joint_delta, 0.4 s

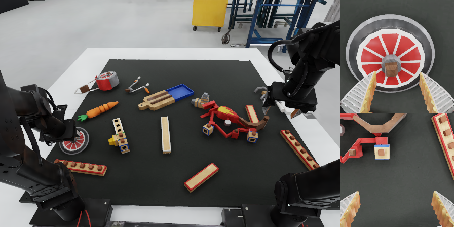R joints -4 71 67 -71 2 8, 242 -313 203, 24 -6 -97, -23 -97 0, 70. L joints 30 69 31 -27 11 17, 234 385 70, 44 4 -90, 17 -98 4, 43. Camera -195 -3 566, 75 4 -66, 4 -100 -1

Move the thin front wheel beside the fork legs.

L481554484594468457499
